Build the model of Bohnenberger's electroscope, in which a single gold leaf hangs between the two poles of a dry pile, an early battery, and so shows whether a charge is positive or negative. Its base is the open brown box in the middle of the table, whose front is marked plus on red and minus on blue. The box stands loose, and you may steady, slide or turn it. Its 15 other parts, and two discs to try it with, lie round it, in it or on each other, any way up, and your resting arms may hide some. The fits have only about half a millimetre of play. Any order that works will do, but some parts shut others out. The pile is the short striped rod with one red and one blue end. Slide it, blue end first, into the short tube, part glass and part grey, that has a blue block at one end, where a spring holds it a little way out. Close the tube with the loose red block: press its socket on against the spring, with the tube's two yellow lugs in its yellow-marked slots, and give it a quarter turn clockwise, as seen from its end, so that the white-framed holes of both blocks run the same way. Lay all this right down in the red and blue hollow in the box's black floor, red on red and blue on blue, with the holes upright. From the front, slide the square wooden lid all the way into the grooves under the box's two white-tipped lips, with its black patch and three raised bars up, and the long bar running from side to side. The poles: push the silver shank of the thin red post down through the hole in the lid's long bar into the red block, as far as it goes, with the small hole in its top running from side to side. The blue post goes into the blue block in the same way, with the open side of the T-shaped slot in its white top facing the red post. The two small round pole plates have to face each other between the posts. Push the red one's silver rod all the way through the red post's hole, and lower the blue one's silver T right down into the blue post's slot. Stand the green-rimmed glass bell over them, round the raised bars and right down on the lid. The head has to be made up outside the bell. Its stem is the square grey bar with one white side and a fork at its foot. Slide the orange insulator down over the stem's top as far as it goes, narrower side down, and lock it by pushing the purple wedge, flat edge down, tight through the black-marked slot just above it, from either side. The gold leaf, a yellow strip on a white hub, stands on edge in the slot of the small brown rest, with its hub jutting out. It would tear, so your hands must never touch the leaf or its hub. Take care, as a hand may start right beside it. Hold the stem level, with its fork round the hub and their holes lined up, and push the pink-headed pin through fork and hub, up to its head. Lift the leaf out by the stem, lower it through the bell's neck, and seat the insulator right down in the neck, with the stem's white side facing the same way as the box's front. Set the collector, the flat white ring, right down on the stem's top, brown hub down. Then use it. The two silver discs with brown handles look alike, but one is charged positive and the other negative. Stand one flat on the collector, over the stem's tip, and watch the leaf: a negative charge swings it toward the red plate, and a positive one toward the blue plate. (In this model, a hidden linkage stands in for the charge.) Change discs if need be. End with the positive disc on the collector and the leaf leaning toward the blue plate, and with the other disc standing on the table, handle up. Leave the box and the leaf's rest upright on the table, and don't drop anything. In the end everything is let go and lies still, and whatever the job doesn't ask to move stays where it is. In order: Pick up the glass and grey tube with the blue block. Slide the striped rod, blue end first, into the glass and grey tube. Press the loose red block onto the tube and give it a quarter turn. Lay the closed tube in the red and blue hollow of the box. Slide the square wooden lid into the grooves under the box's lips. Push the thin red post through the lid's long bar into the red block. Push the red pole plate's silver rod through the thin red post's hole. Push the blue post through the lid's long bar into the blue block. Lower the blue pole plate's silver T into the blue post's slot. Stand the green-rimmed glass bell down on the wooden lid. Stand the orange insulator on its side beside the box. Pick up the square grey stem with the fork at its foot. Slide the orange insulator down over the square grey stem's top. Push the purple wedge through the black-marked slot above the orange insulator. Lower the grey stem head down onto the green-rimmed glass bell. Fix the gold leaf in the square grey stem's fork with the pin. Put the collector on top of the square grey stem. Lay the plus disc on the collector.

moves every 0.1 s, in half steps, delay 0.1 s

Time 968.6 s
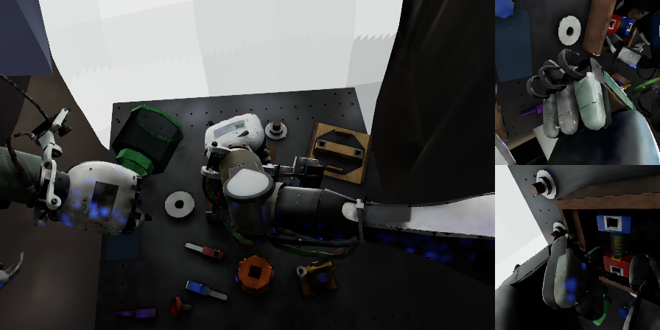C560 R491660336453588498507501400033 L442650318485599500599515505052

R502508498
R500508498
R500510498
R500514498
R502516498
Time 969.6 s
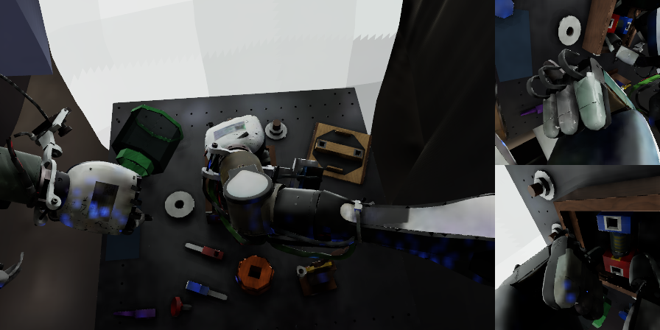C560 R491661336453588498506501400033 L442650318485599500599515505052

R500502500500500500519 L508498501508514505500
R500502500500500500519 L514496501515526509500
R500502500500500500515 L520494497517532509500
R500500498500500500510 L526492496517534509500
R502472500500500500507 L525494494517534509500
R504444500500502500506 L522494496517534509500
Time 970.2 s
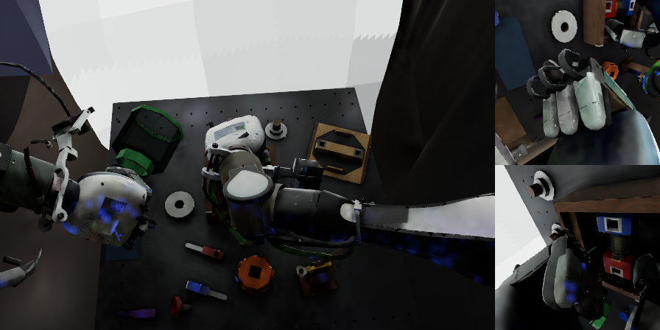C560 R491661336454589497507500400041 L446649319479596520595525483052

R525438514502508504500 L520494495515530509500
R552448526504512506500 L518494497513526509500
R564468527502514504500 L516496495512522507500
R572480527500516504500 L514496497512520505500
R572482529500516504500 L512496497512522505500
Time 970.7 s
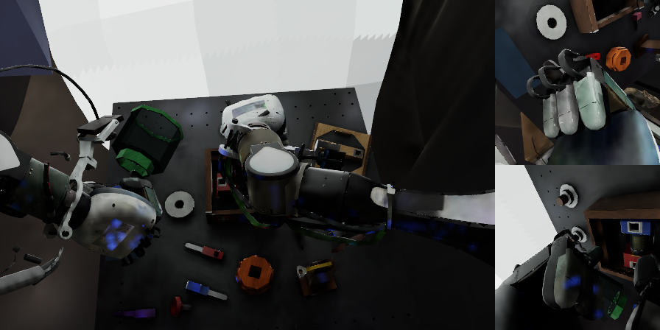C560 R499652340451587501501501400041 L450648319478591536588534467052

R574480532500516506500 L512496497512522507500
R578486532502518506496 L514496497512522507500
R580490532502518506500 L516496497512522507500
R578494532500516504500 L514496497512522507500
R578498532500516506500 L510498497508514505500
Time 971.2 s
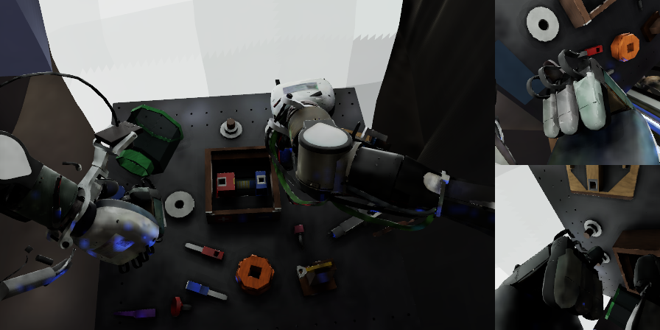C560 R517648348448585508487502401041 L453648319481584551577545454052

R578504532500516506500 L504498496
R580508532500518504500
R555506520500512502500
R545508515500510502500
R541510515500510504500
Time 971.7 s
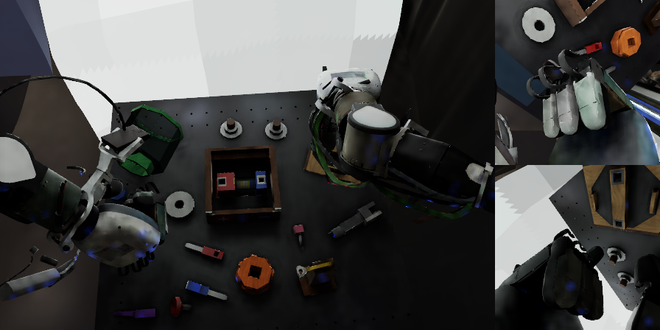C560 R530649354446583514476501403041 L454647319482583552575546453052

R541510515500508504500
R541508515500508502500
R529504510500506500500
R514510505
R506516500
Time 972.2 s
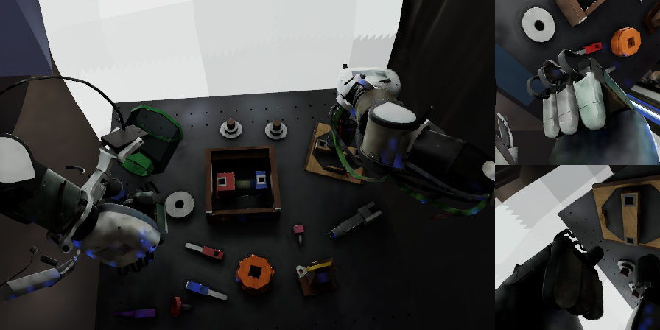C560 R538652357445582517471501404041 L454647319482583553575546453052

R502518498
R502518500
R502516500
R500516500
R500514500
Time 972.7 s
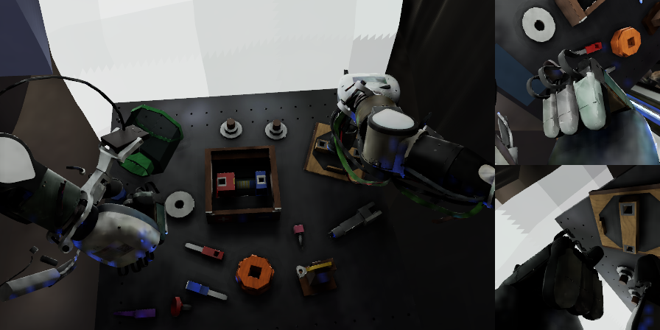C560 R539656357445582517471500404041 L454647319482583553575546453052

R500508500
hold
hold
hold
R496510498496502502500
R496520498492502503500
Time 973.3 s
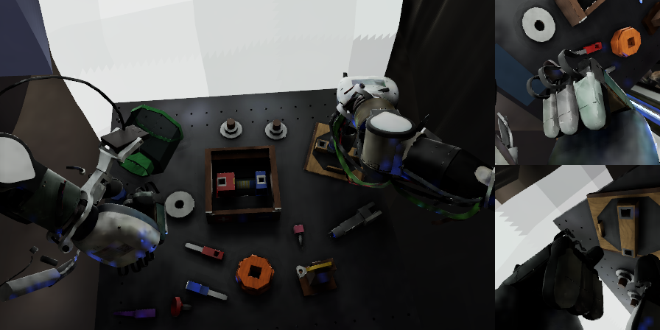C560 R539657357445582517471500404041 L454647319482583553575546453052

R494524498492500501500
R496518500494498502500
R496516500496500502490
R498516500498500500490
R500516498500500500493
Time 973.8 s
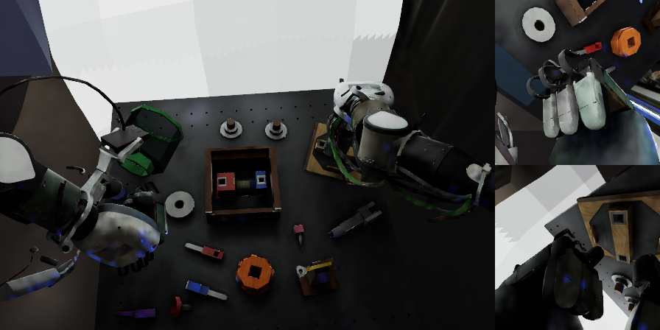C560 R538661357443581513471495405037 L454647319482583553575546453052

R498516498
R500512498
R500506498
hold
hold
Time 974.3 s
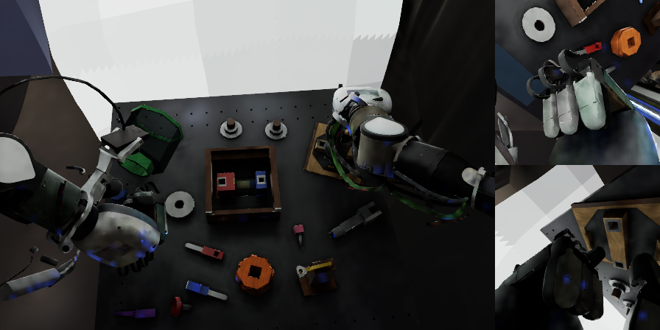C560 R538664357443581513471495405033 L454647319482583553575546453052

hold
R500504500
R500508500
R498510500
R500510500
R500508500498498498500
R500510500
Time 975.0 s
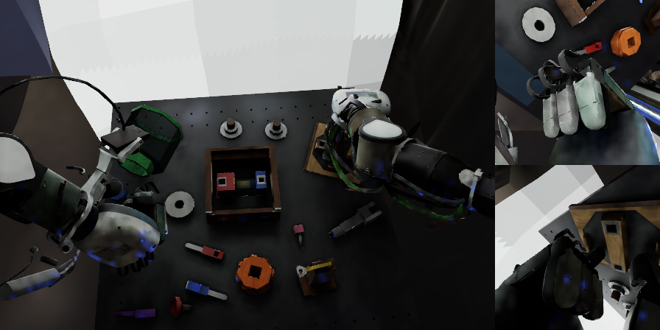C560 R538665357443581513471495404033 L454647319482583553575546453052

R500500500
R500500500
hold
hold
hold
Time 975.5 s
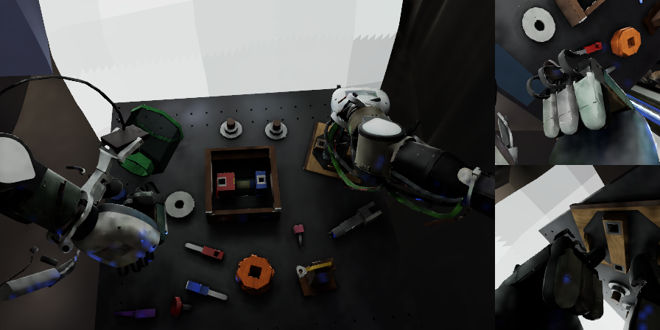C560 R538665357444582513471495404033 L454647319482583553575546453052

hold
R496500498
R494498496502500502500
R494498496
R498500496
R500502500500500498494
R500506500500500498494
R500506500500500500490
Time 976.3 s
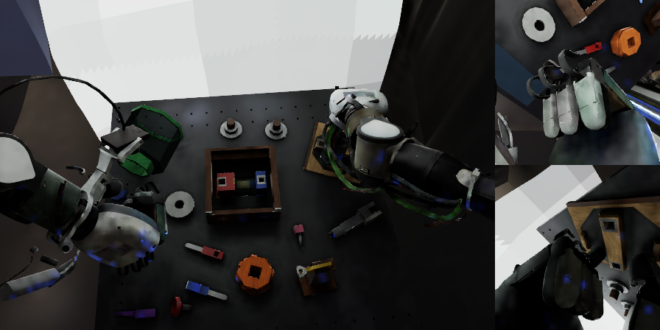C560 R536665357443581513472495404031 L454647319482583553575546453052

R500506498500500500492
R502506498500500500491
R500506498500500500494
R500504496498500500492
R500504496498500500494
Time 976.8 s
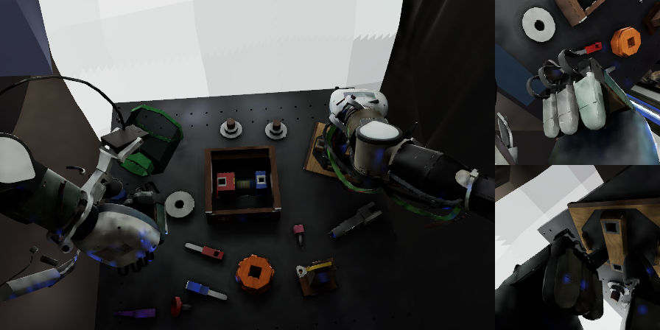C560 R537666357443581514471496404018 L454647319482583553575546453052

R500502498
R500502498
R498504496
R500504498500500500486
R500502498500500500486
R500504496500500498486
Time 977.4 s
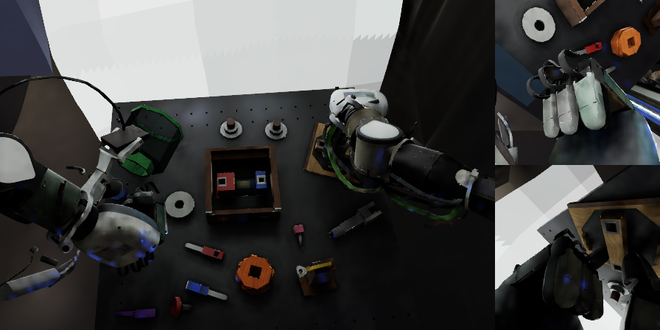C560 R537666357443581513471496404017 L454647319482583553575546453052

R500504496
R500502498
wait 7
R496474496
R492446493
R463422483500498504490
R441408478502496504490
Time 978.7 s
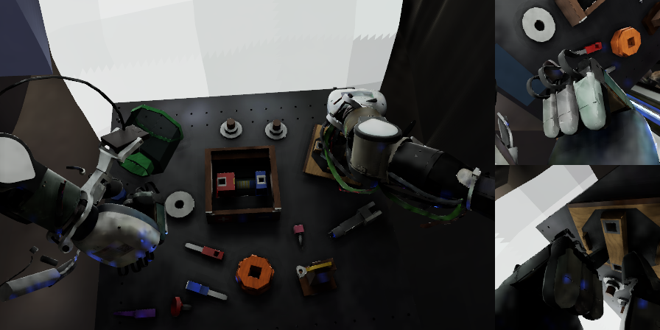C560 R535662355444582511472494404017 L454647319482583553575546453052

R424410466502494504490
R413414459502492504490
R407420451502490504490
R404422447502488504490
R418440448502488502490
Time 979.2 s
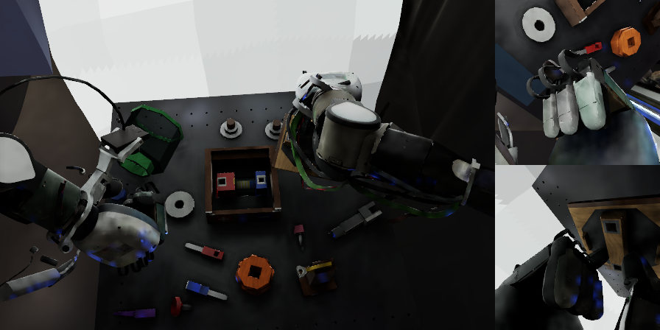C560 R518643345443582508477494403017 L454647319482583553575546453052

R431456453502490502490
R441466452502490502490
R460476469502494502490
R460480467502492502490
R455482457502490502490
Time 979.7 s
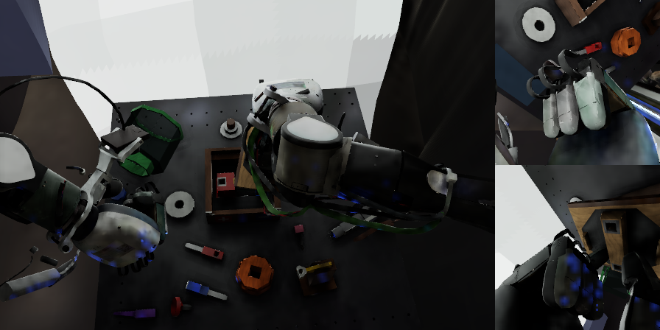C560 R504636334442581504485494401017 L454647319482583553575546453052

R448482446502490502490
R457484461502492502490
R459492459502490502490
R460498451502488502490
R458502443502488500490
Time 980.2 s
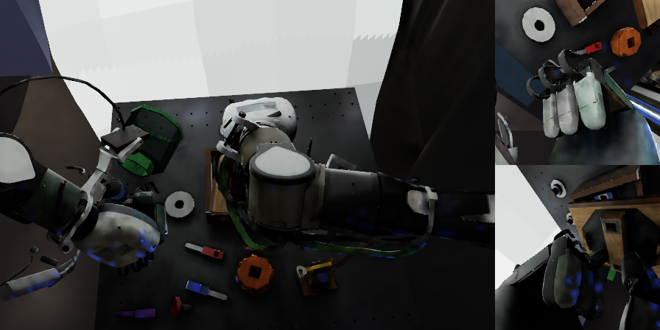C560 R494634323441581500492494400017 L454647319482583553575546453052

R467500459500490500490
R481520462500490500490
R491540459502492502490
R499554454502490500490
R503536466500492500490
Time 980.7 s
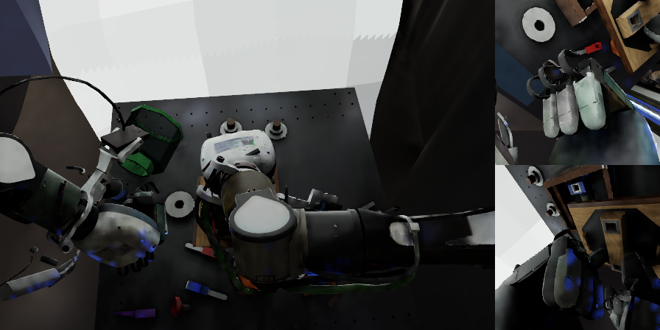C560 R488640312441581496500495400017 L454647319482583553575546453052

R506532478500494500490
R507532486
R509536485502496500490
R509532483
R505516490
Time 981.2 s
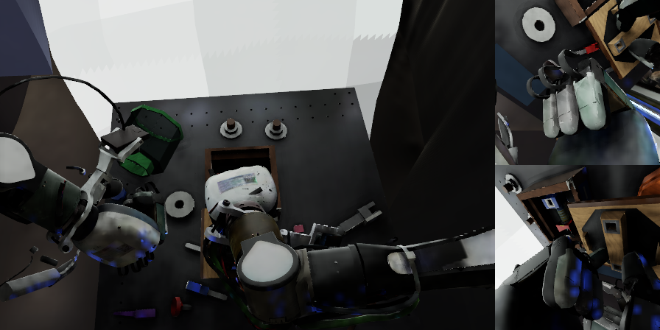C560 R490652305442581492505494400017 L454647319482583553575546453052

R506510500
R508510507502498502490
R509510509
R512510507
R509508509
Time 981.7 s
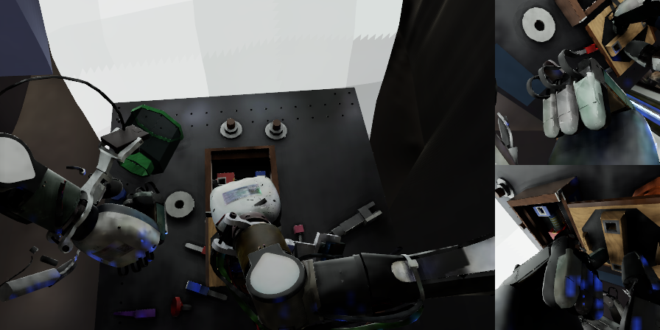C560 R492655305442581491506494400017 L454647319482583553575546453052

R508508507
R507506509
R505502508
R504498506
R500494506
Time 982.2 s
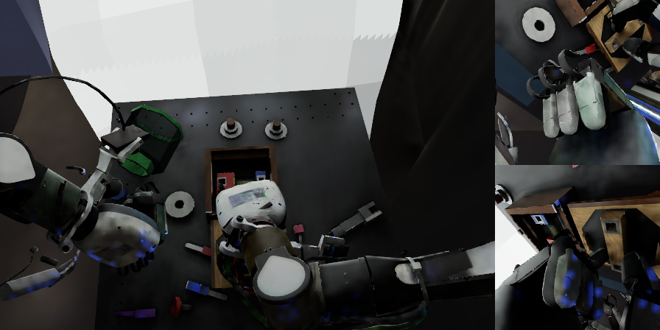C560 R493658305442581491506494400017 L454647319482583553575546453052

R500494506
R500494506
R500492506
R500492506
R500494506
R500494506
R500494506
R497494508
R497492508
R500494506
R500494504
R500494504
R500494506
R498494506
R498494506
R498494506
R500494506
R500494504
R498496502
R500496504
R500496504
R500496504
R500496504
R498492506
R497490508502500498490
R497490508
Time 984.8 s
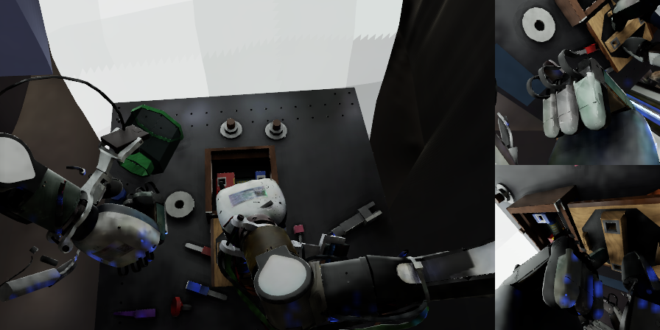C560 R493657305442581492506495400017 L454647319482583553575546453052

R498492506504500498490
R498496502
hold
hold
hold
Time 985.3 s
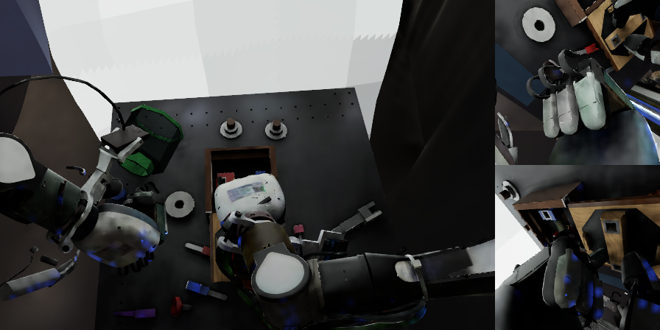C560 R493655307442581494506497400017 L454647319482583553575546453052

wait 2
R500504500498498498490
R500502504
R499502508
R499500510
R497498510
R497498512
